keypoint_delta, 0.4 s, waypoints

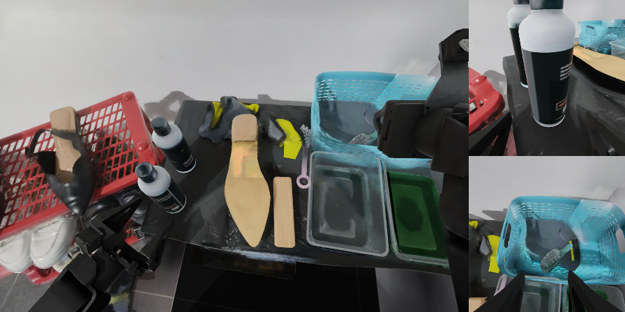R 222 309 210, 4 70 71, 100 0 -6, 46. L -190 431 100, 53 21 83, 84 0 -54, 81. Camera 480, -7 89 45, 100 8 0

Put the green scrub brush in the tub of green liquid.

R500500500495500500504500499 L490454485505496496499494503
